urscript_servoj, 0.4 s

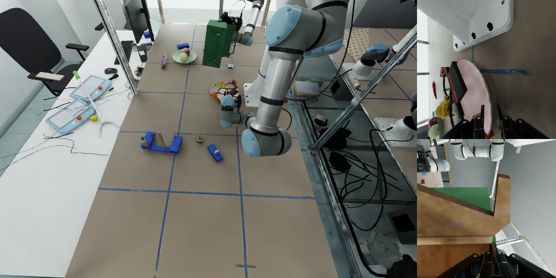R joints 18 -98 106 50 65 -83, 347 -310 400, 54 77 33, -13 -30 94, 4. L joints -20 -108 -85 -170 -109 90, 281 103 30, -3 -73 -69, 2 69 -73, 26. Camera 388 1115 996, 1 -56 -83, -100 -3 1
servoj([0.3089, -1.7017, 1.8507, 0.8735, 1.1282, -1.4464]) # right
rq_move(243) # right
servoj([-0.3451, -1.8791, -1.4828, -2.9727, -1.8980, 1.5710]) # left
rq_move(178) # left

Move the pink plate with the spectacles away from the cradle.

rq_move(255) # right
servoj([-0.3829, -1.7833, -1.6022, -2.9504, -1.9360, 1.5689]) # left
